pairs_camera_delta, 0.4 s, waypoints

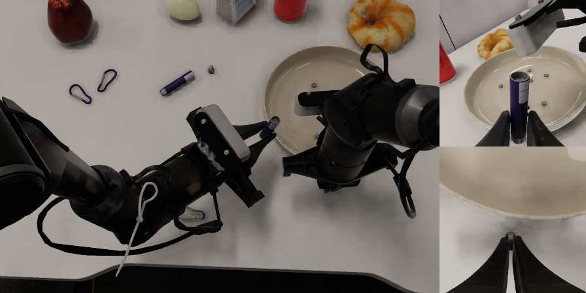R 156 50 716, 3 42 91, 100 -7 -1, 3. L 58 -17 691, 74 -43 52, 57 80 -16, 12. Camera 715, -2 -41 -91

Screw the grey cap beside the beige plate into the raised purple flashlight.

R: position x=-10 y=-34 z=-56 rotation rx=+2.2 ry=-13.3 rz=-22.9 grip=-3 | L: position x=+0 y=+0 z=+0 rotation rx=-0.1 ry=-0.1 rz=-0.1 grip=-12
